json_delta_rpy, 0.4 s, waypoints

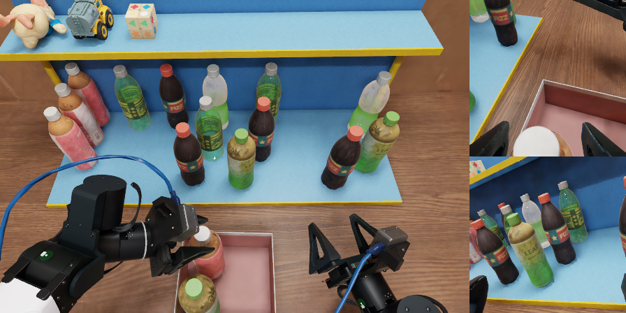R 235 -197 206, 95 31 0, 30 -90 -32, 93. L 220 35 211, 22 -85 -47, -97 -24 -2, 50. Camera 24 -21 741, 56 0 -83, -2 -100 -1

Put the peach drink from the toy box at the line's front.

{"right": {"position": {"x": 0.0, "y": 0.0, "z": 0.2}}, "left": {"position": {"x": 5.2, "y": 1.5, "z": -11.8}, "rotation": {"roll": 1.4, "pitch": 2.1, "yaw": 3.4}, "grip": 0.55}}
